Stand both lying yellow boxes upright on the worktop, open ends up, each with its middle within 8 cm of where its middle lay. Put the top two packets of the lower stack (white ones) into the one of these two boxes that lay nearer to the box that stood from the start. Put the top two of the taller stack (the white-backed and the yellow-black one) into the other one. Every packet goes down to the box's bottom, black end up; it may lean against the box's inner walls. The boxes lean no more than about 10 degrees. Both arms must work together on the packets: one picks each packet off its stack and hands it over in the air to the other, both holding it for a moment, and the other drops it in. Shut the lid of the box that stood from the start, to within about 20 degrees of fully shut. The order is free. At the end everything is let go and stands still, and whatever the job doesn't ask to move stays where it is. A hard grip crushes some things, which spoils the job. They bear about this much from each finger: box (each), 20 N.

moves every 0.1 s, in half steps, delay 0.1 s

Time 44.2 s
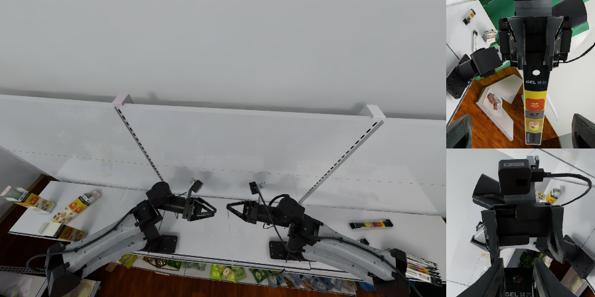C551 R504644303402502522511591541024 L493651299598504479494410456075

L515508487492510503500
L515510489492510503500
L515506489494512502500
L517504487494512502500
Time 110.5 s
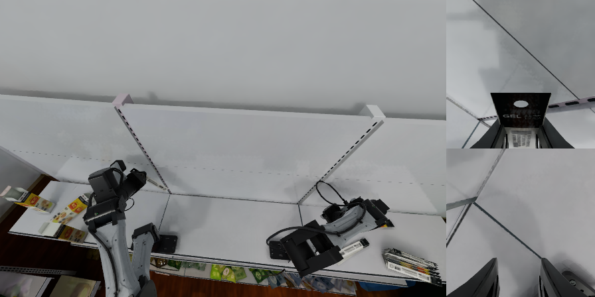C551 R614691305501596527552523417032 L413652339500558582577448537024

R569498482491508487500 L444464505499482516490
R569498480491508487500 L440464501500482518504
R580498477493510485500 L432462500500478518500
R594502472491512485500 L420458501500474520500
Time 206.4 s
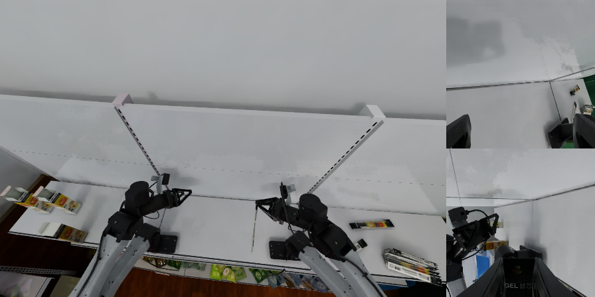C551 R530656310416532545536593502024 L465665324581536546553421469077

R435478491521478512500 L575486456486544475500
R431484490521478510500 L574484452484546477500
R429490488521480508500 L570484448484546479500
R427492486523480506500 L566482444484544481500
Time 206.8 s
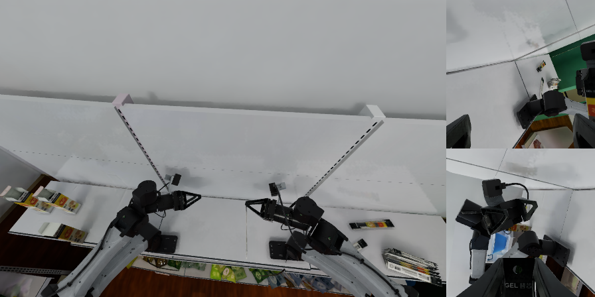C551 R517647305406511531519595525024 L479660316595523521530414458077

R449504494516490501500 L545492458487532487500
R453510494516492499500 L543490456487532487500
R449504488520490500500 L548484452489536485500
R453506488518490499500 L549482444489542485500
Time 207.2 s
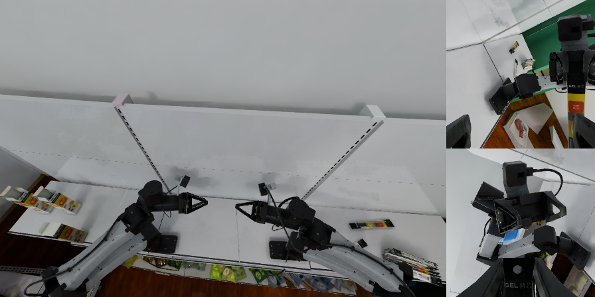C551 R509643302403502523510593536024 L487655309599513502512412454077

R466518497512494495500 L542490446487538489500
R478518502510498495500 L534494453487532493500
R484516501505500494500 L521498468488522497500
R488518503503500494500 L516500475490518499500
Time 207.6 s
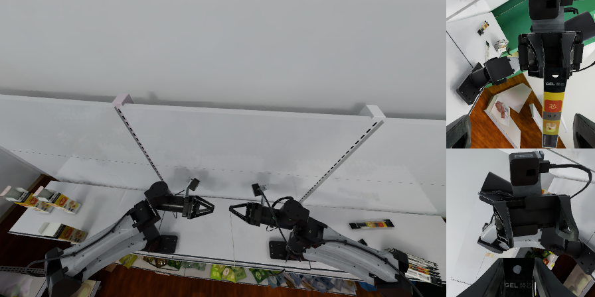C551 R506643300402501520509592539024 L492653302599507487501410456077

R491516507503502494500 L516496477494518497500
R493516507501502494500 L516496475496518496500
R493516507501502494500 L514498479494516499500
R493516507501504494500 L512498481494514499500
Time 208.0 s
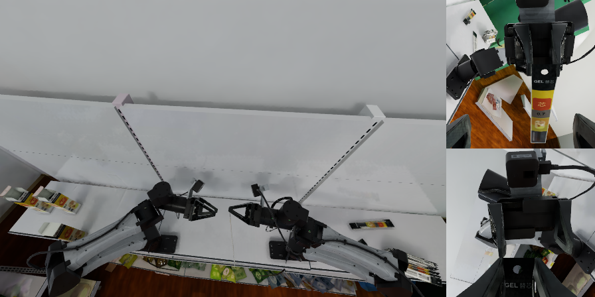C551 R505644301402502520510591540024 L494651299598504479494410458077

R495514506 L509498485496510498500
R496508504 L509498485496510498500
R498504502 L509498485498510498500
L511500487496510500500
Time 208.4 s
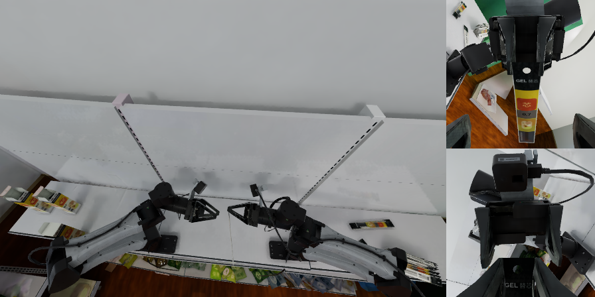C551 R505645301402503522512591540024 L496650297597502474491409459077

L507502491496508500500
L506500496498506500500
L504498496
L504500498
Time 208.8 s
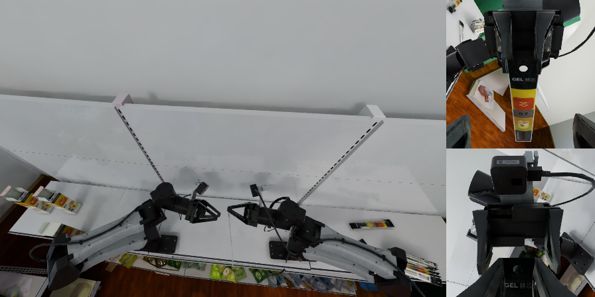C551 R505645301402503522512591540024 L496650296596502473490409459077

hold
hold
hold
L500496498
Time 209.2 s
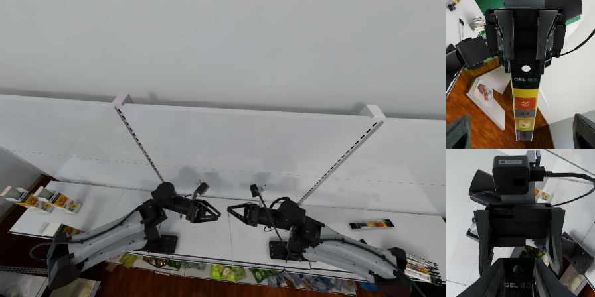C551 R505645301402503522512591540024 L496651296596502472490409460077

L500496498
L500494500
L500496500
L500496500
L500496500
L504496500
L506496500
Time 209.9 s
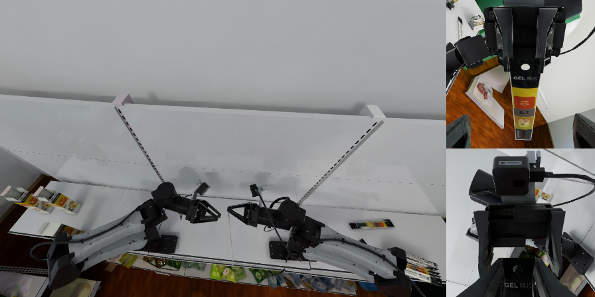C551 R505645301402503522512591540024 L496651295596502471490409460077

L516496497
L522494496
L528494498
L530490501502494496500
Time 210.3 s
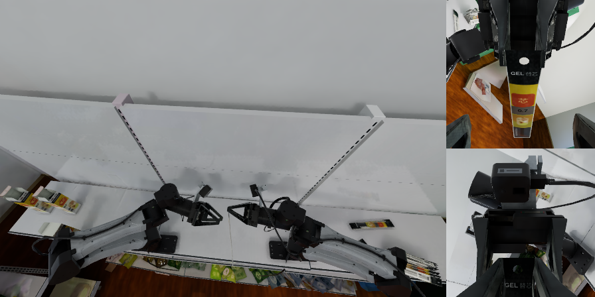C551 R505645301402503522512591540024 L499651292594502467489409461077

L530488503502492496500
L529490506500492498500
L523490508500490498500
L521484508502492496500
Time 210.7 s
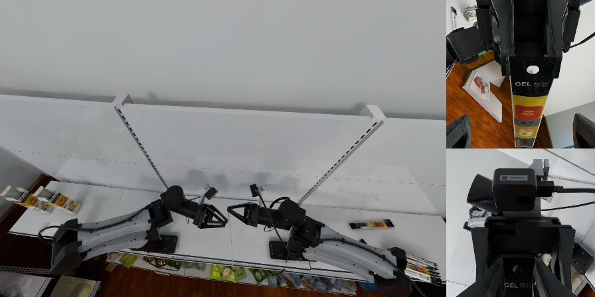C551 R505645301402503522512591540024 L503652291594503467489408462077

L521486508502492498500
L521488506502492498500
L517488507502492498500
L513488509502492496500
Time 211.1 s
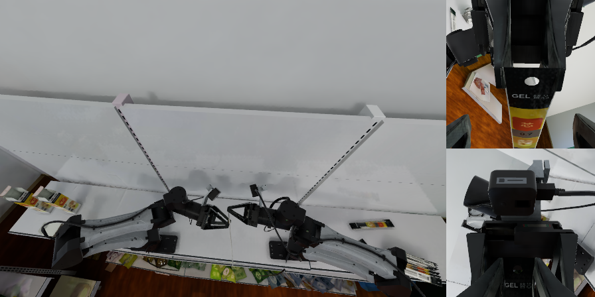C551 R505645301402503522512591540024 L506652290594503467489408461077

L513486511502494496500
L511488509500494498500
L509490507
L505488508502494498500
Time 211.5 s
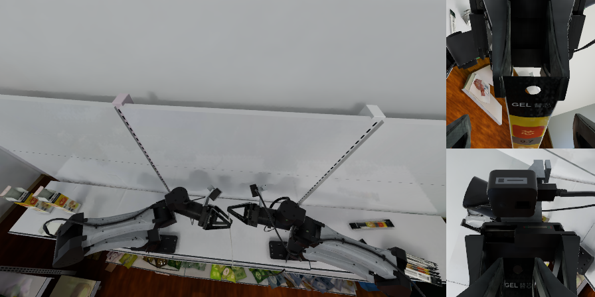C551 R505645301402503522512591540024 L507652290594502467489408461077

L505488510502494498500
L505488510502494498500
L505488510502494498500
L503494508
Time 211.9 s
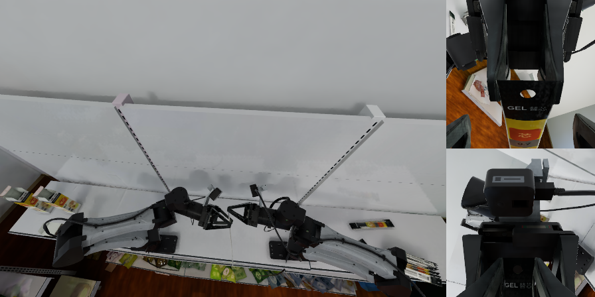C551 R505645301402503522512591540024 L507651291595502469489409461077

L502498504
hold
hold
hold
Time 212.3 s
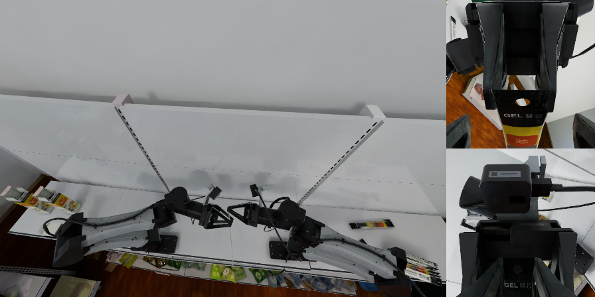C551 R505645301402503522512591540024 L508650291595502470489409461077

hold
hold
L500500500500502500460
L500500500500502500460
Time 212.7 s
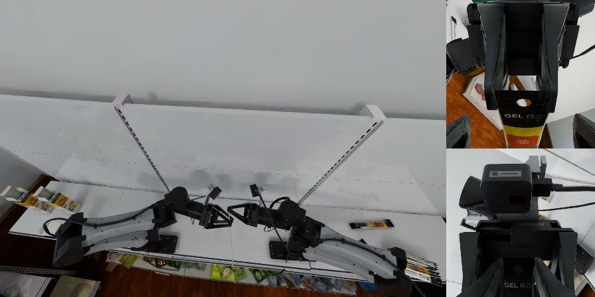C551 R505645301402503522512591540024 L508650291595502470489409461047

L500500500500502500461
L500502500500500500479
L500502502500500500491
L500502502500500500494
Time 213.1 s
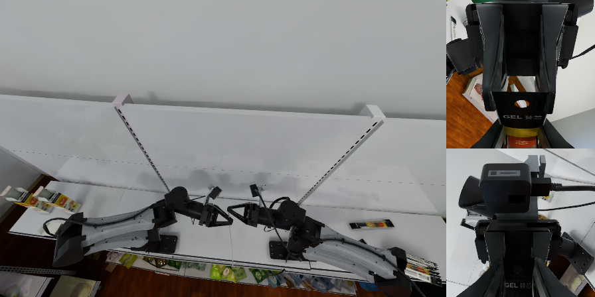C551 R505645301402503522512591540024 L508650291595502470489409461024

L500502502500500500493
L500502500500500500493
L500502500500500500504
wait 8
R500500500500500500514
R500500500500500500508
hold
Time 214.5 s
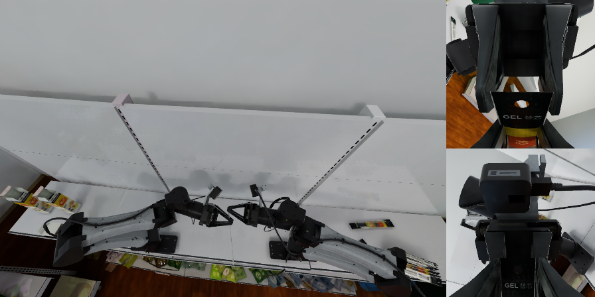C551 R505645301402503522512591540034 L508651292595502470489409461024

L498500498500500500490
hold
L498500500500500500504
hold
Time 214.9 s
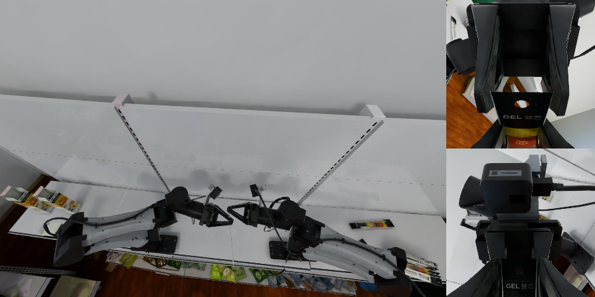C551 R505645301402503522512591540032 L508651292595502470489409461024

R506500500 L494500500
R510500499 L488500501500500500490
R532498493 L475502510502498502490
R549500488 L462506521500494504504
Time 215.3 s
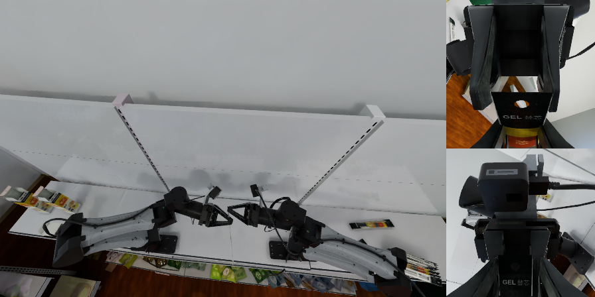C551 R506646301403504522513591539032 L506649292596501471489409460024

R565494487 L449510536502484506500
R571492484 L440514547505478508500
R547494484502494502500 L459512534506484505490
R533490481504492504500 L461512537508480505490
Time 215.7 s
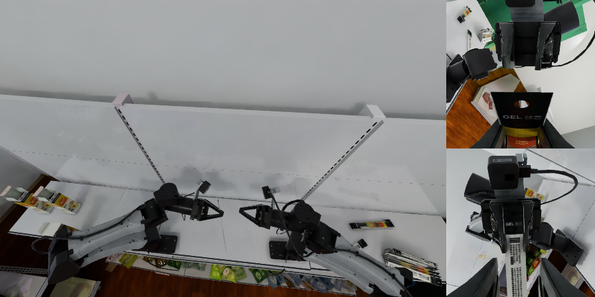C551 R517646300403504525514591539032 L498649300599503483496410458024

R526494480502492502500 L456520548507474511504
R523490484504494502500 L463518543507476509500
R513488487504494504500 L460508546509472507500
R505490490504494502500 L452508552509466511490
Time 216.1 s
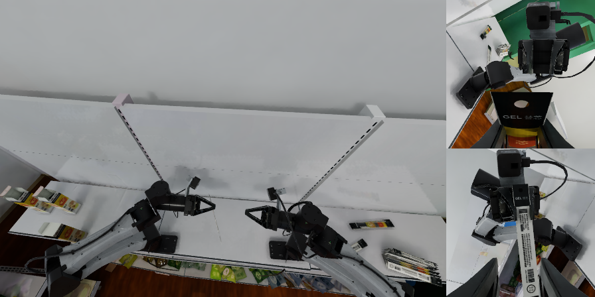C551 R520646299403504522513591538032 L490652307599511498509410457024

R505488492504496502500 L462506547509470509490
R505488494 L458494550513468509504
R506490496 L446492555513462511500
R506488496 L457486544513470507500
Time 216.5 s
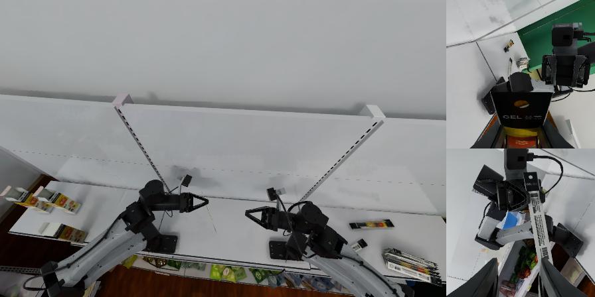C551 R520647298402504521512591538032 L483656313597519514523411459024

R504488498 L451482542515468507490
R504490498 L442490547513464513490
R502490500 L453486538513470509504
R502490500 L449482536515470511500
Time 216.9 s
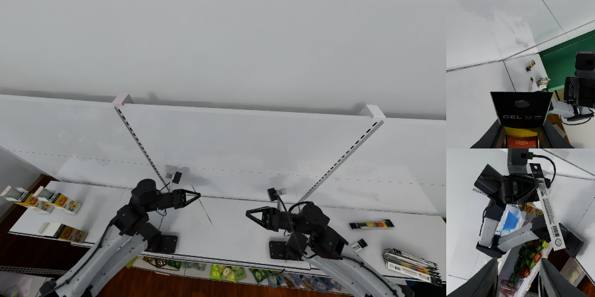C551 R520646298402504521512591540032 L474657321591524534537415462024

R502494500 L439488537511464515500
L423486545512456519500
L419482545514456521490
L415480543514454521490
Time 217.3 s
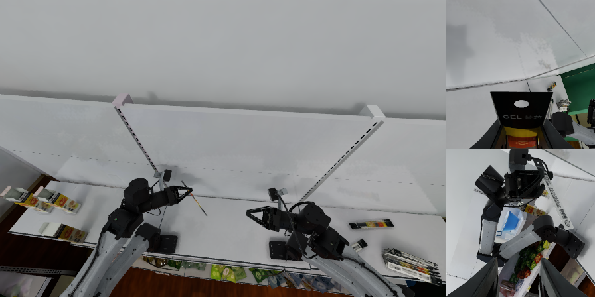C551 R521645298402503521512591540032 L463658327580532551551419471024

L415480537512456523504
L414478533512456525500
L412476531512458525500
L412476529508458527500
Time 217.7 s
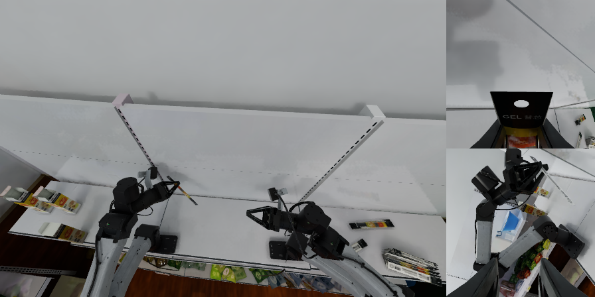C551 R521645298402503521512591540032 L449657332560539570566426485024

L412478527506458528490
L439482519504472522490
L435484517502472520504
L425484516500468522500
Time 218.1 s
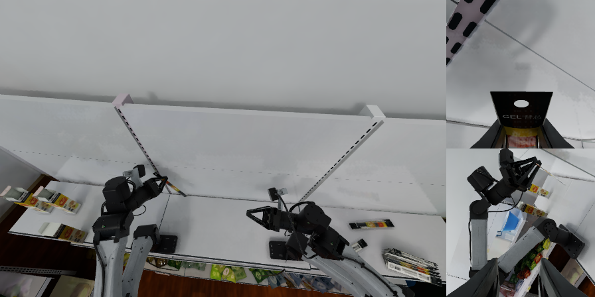C551 R521645298402503521512591540032 L437654335540543581575434498024

L439484515500474518500
L439482511500474520490
L427480510498470520490
L433480510498472518504
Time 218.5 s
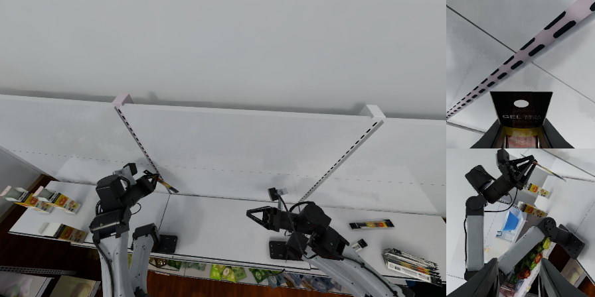C551 R521645298402503521512591540032 L425652338519546586580442514024

L430480508498472518500
L424480506496470520500
L428482506496472518490
L424482502494472519490
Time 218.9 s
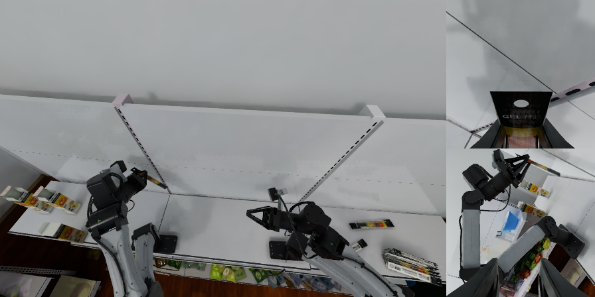C551 R521645298402503521512591540032 L414649339501549587581449527024

L418480501494470521504
L424480498494472519500
L421480497494472519500
L413476495494468521500
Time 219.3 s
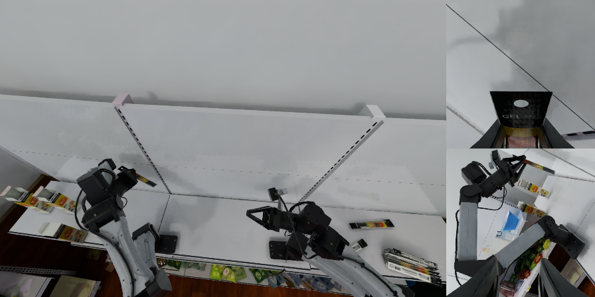C551 R521645298402503521512591540032 L403648339486551585580455540024

L415476497496470520490
L413474493494470521490
L409474490494468521504
L411472489494470521500
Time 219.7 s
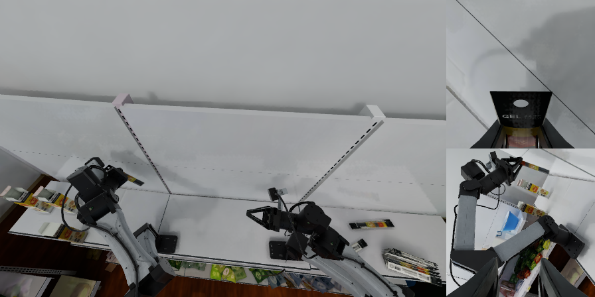C551 R521645298402503521512591540032 L390645339468551580576463554024

L410474485494468521500
L408472484494468521490
L410472481494468521490
L410470479494468521504
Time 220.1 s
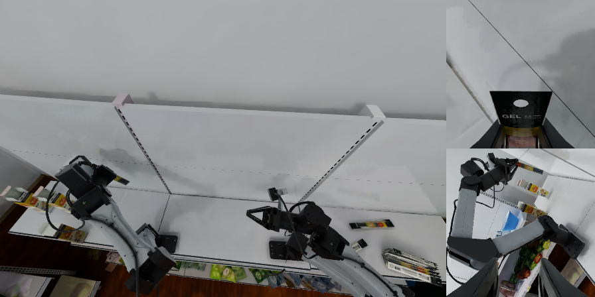C551 R521645298402503521512591540032 L376643337452550572570472566024

L408470478494466521500
L412468477494466521500
L409468473494466521490
L409466471496464522490
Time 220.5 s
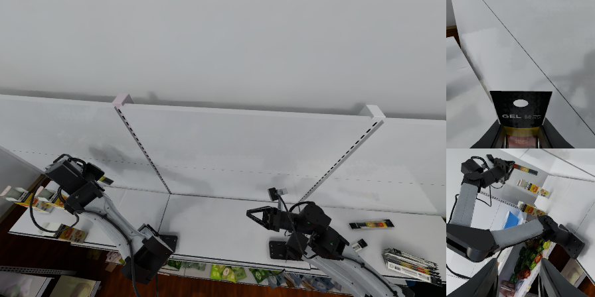C551 R521645298402503521512591540032 L363640335437546562561479577024

L411466469496466520504
L413468469496464518500
L411464467496464520500
L415460467496466522490
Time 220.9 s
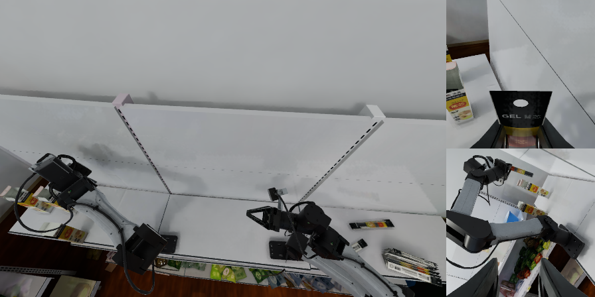C551 R521645298402503521512591540032 L348637333424540550549486586024

L415464463496464520490
L413464463496464520504
L417464463496464518500
L417466463496464518500
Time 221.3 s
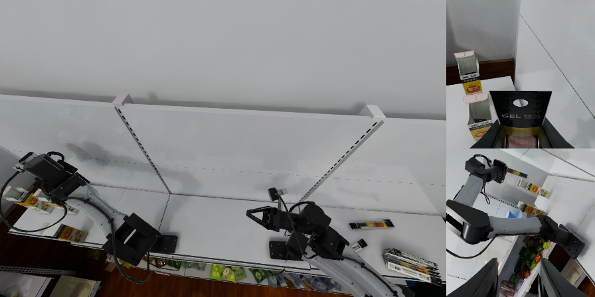C551 R521645298402503521512591540032 L333632329412531535534492594024

L419466463496464518490
L425468464497466516490
L435480467495470512504
L446486472495476510500
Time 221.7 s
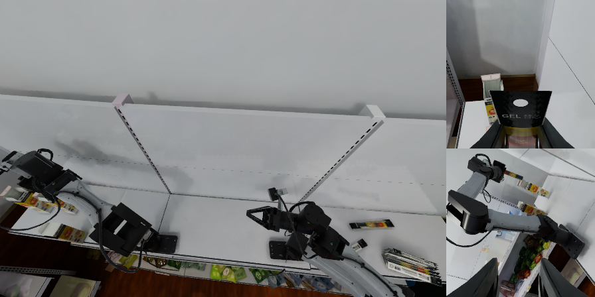C551 R521645298402503521512591540032 L322630326406525522522496598024

L454490476497480508500
L464490479497484506490
L473492484498488502490
L477494490498490502504
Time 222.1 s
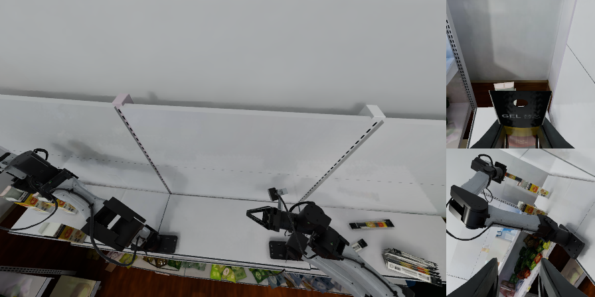C551 R521645298402503521512591540032 L317632325404524516516498599024

L479496492498492502500
L479500494498492500500
L483498493498494500500
L483496493498494500490
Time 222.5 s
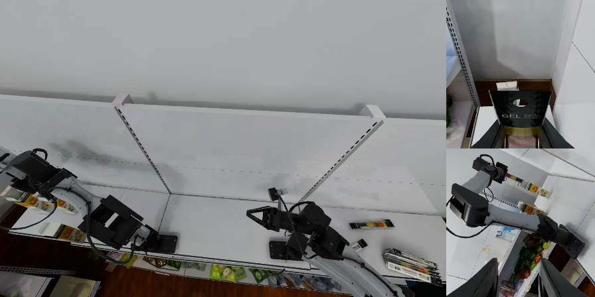C551 R521645298402503521512591540032 L315634325404526515515499599024

L486496495
L487494493500494500504
L489494493
L489490493
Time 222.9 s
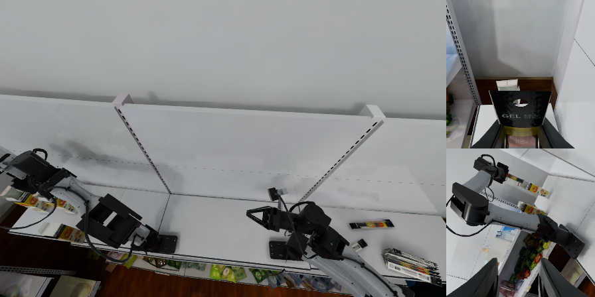C551 R521645298402503521512591540032 L315634325405526514514499599024

L491490493500496502490
L491490493
L491490493500496502504
L492492495
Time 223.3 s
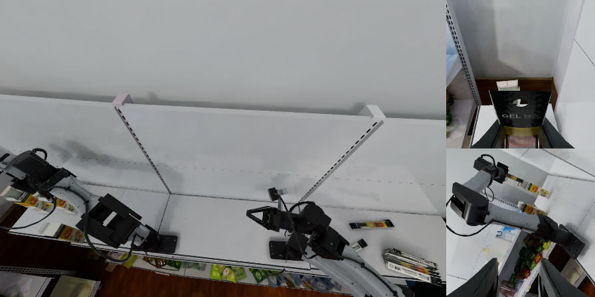C551 R521645298402503521512591540032 L314634325404526514514499599024

L496494494
L498498496500498500490
hold
L500500500500500500504
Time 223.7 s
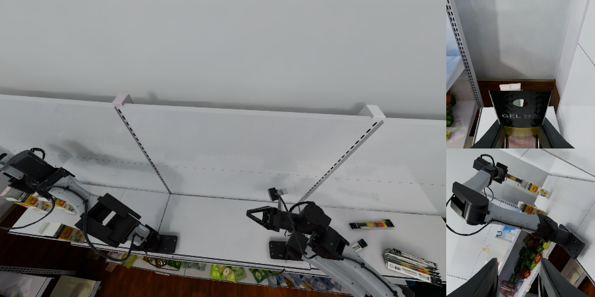C551 R521645298402503521512591540032 L314633324404525512513499599024

hold
hold
L498506502500500498490
L496510502
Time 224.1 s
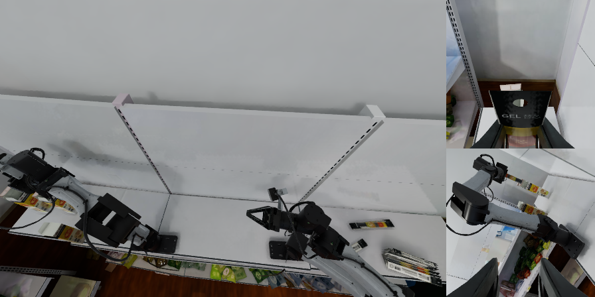C551 R521645298402503521512591540032 L314633324404525512513499599024

L492520505498500496504
L489528507498500494500
L487534507495500492500
L487536507495500492490
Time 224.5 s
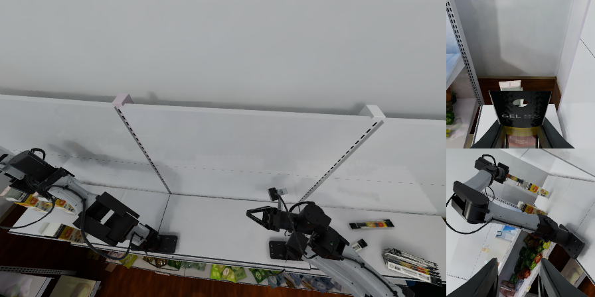C551 R521645298402503521512591540032 L312637325405528512512501599024

L491528507498500494490
L494522504498500496504
L496518502
L498516502
